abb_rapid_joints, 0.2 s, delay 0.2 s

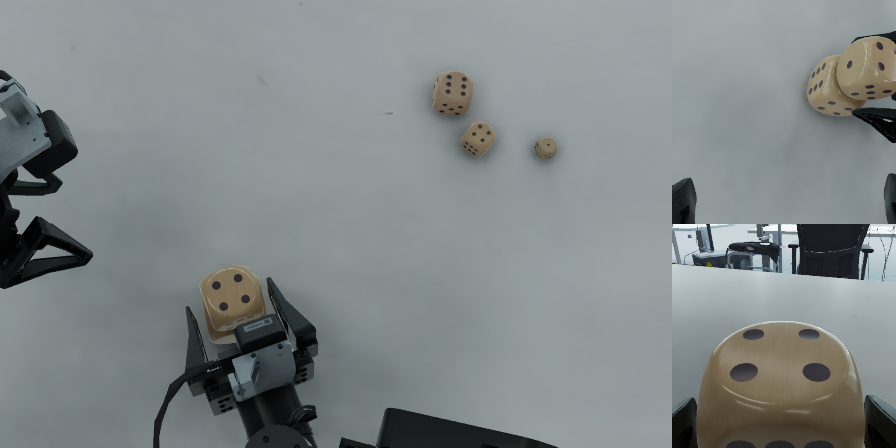R joints 73 121 31 79 53 8, 242 25 75, 93 34 -12, 34 -94 1, 80. L joints -3 97 73 -62 44 52, 309 178 150, 2 -69 -72, -84 -40 36, 92. Camera 48 7 972, 29 -9 -95, -2 -100 9
T_ROB_R: MoveAbsJ [72.8,121.2,31.5,78.8,52.5,8.2], vmax, fine, tool0;
T_ROB_R: g_MoveTo 79.7;
T_ROB_L: MoveAbsJ [-3.0,97.3,73.2,-61.9,43.7,52.4], vmax, fine, tool0;
T_ROB_L: g_MoveTo 91.6;

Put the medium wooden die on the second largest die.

T_ROB_R: MoveAbsJ [80.0,97.8,29.2,49.6,60.9,18.4], vmax, fine, tool0;
T_ROB_R: g_MoveTo 79.6;
T_ROB_L: g_MoveTo 92.7;
